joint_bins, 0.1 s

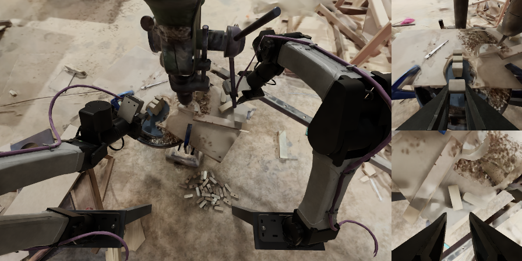R joints 10 133 109 -65 -23 -101, 433 -168 62, -6 39 -92, 94 34 9, 39. L joints -16 93 27 29 11 9, 356 174 62, 70 -39 -60, -51 -86 -2, 23. Camera 96 -15 612, 35 0 -94, 1 -100 1

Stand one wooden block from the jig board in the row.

128 128 128 127 128 129 112 127 132 130 130 127 127 32
